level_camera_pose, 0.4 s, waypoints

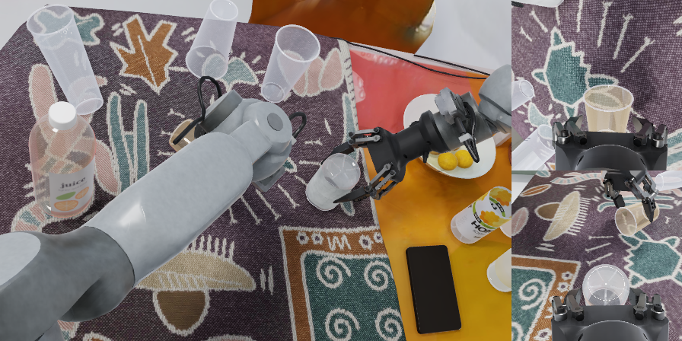R 354 788 458, -62 77 -16, -25 0 97, 72. L 138 812 497, -1 89 46, -57 37 -73, 81. Camera 845, 24 84 49, 96 -27 0
R588697365438577484475500597072 L535703374499589546443537427081

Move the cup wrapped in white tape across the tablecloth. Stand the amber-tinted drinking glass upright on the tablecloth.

R588697365438577485475500597063 L535704374499589546442537427073
